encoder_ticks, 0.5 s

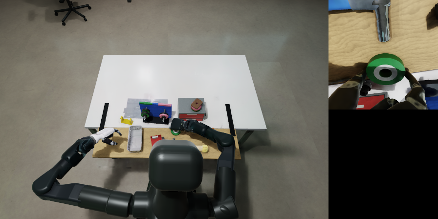R joints -76 -26 90 31 -30 -15 7, 523 -30 14, 25 -9 -96, 23 97 -3, 68, tips 8 78 177, 8 162 189, -5 90 119, -23 94 124, -42 95 121. L joints -32 89 -38 -17 -22 5 -17, 368 327 176, -15 -47 -87, 97 -25 -3, 51, tips -14 103 166, -14 176 173, 1 110 113, 22 112 112, 38 116 113. Camera -89 12 1257, 53 4 -85, 4 -100 -1
1186,1748,3073,2397,1706,1873,2126,68,8,78,177,8,162,189,-5,90,119,-23,94,124,-42,95,121,1682,3060,1610,1855,1793,2109,1859,51,-14,103,166,-14,176,173,1,110,113,22,112,112,38,116,113

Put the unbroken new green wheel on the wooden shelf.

1185,1750,3086,2398,1715,1885,2122,84,8,76,177,7,169,187,-5,90,119,-23,94,124,-42,95,121,1682,3060,1610,1855,1793,2109,1859,55,-14,103,166,-14,176,173,1,110,113,22,112,112,38,116,113
